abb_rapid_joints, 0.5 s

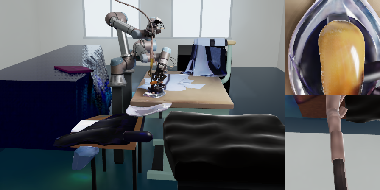R joints 54 -105 122 -173 -137 19, 344 -634 490, 6 -96 -27, 100 6 0, 12. L joints 21 -21 29 -122 -114 45, 373 -594 88, -26 -48 -84, 88 -47 0, 26. Camera 528 -3149 701, -10 96 -27, 99 10 0
T_ROB_R: MoveAbsJ [53.6,-104.8,122.0,-172.5,-137.2,19.2], vmax, fine, tool0;
T_ROB_R: g_MoveTo 12.1;
T_ROB_L: MoveAbsJ [21.0,-20.7,29.5,-121.6,-114.0,44.8], vmax, fine, tool0;
T_ROB_L: g_MoveTo 26.0;

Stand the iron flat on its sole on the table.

T_ROB_R: MoveAbsJ [63.7,-110.3,120.4,-160.5,-145.0,25.5], vmax, fine, tool0;
T_ROB_R: g_MoveTo 61.0;
T_ROB_L: MoveAbsJ [22.2,-25.6,33.6,-120.0,-114.4,46.0], vmax, fine, tool0;
T_ROB_L: g_MoveTo 61.7;
